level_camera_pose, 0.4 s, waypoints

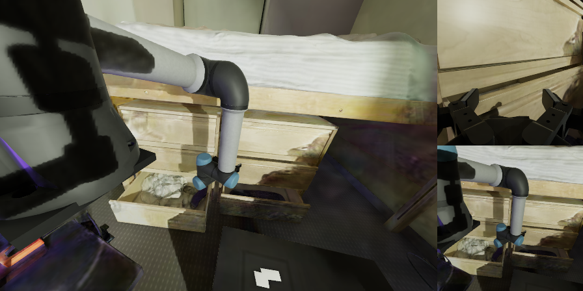R 141 512 733, 73 -6 68, 68 5 -73, 85. Camera -172, 3 48 88, 100 -7 0
R535628433573494568568505427085

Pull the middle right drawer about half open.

R534630430574497567567503426085
